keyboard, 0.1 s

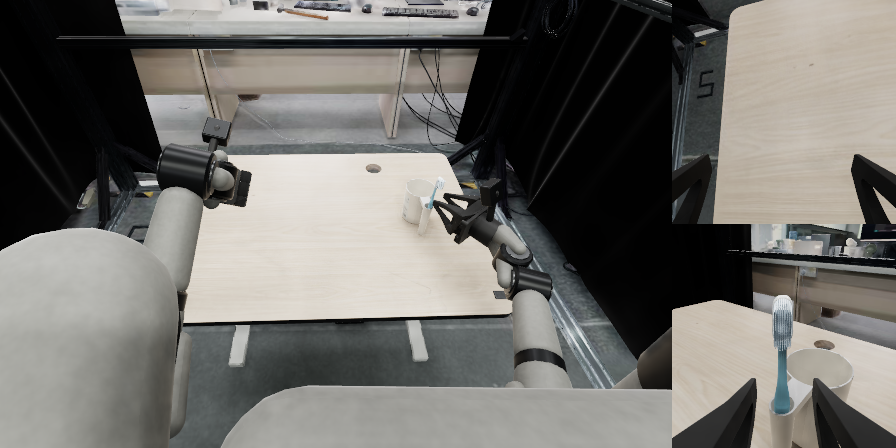R 244 494 556, -63 -1 77, 77 -2 63, 35. L -236 424 523, -18 67 72, 97 26 0, 89. Base. Camera 627, 1 72 70, 100 -1 0

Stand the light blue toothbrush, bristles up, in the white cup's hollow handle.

R> d10 r19 s11
